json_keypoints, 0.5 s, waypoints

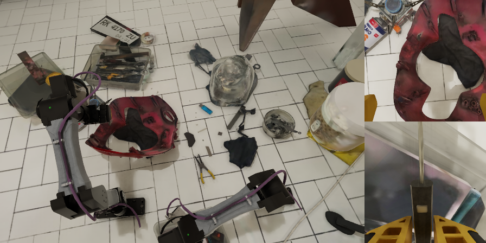R -119 26 67, 1 -4 -100, 65 -76 3, 16. L 274 359 310, 46 1 -89, 3 -100 0, 93. Camera -164 49 984, 50 -2 -87, -7 -100 -2
{"right": {"points": [-119.9, 30.1, 187.4, -130.4, 39.3, 66.9, -107.2, 12.4, 68.0]}, "left": {"points": [218.3, 357.6, 416.2, 275.8, 302.7, 309.9, 272.2, 415.7, 309.8]}}

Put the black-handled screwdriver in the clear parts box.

{"right": {"points": [-126.6, 35.7, 171.5, -135.5, 44.9, 51.3, -116.4, 22.7, 51.7]}}
